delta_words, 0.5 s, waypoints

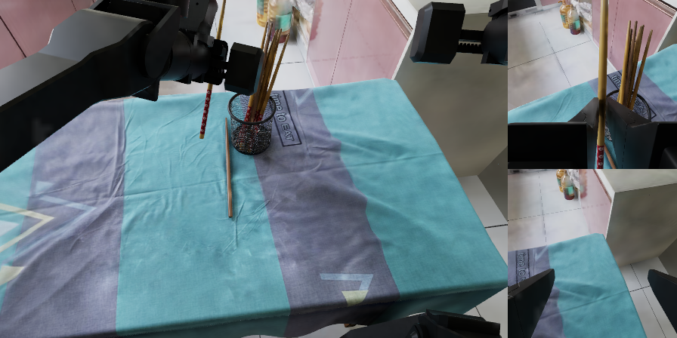R 286 263 381, 11 65 76, 99 -2 -13, 86. L -62 329 436, 24 61 76, 95 2 -31, 5. Camera 550, 1 82 57, 100 -1 0

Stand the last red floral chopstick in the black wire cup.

R right 0 tipaway 0 L right 75 up 18 away 58 tipaway 12 cw 4 tipright 6 close 5
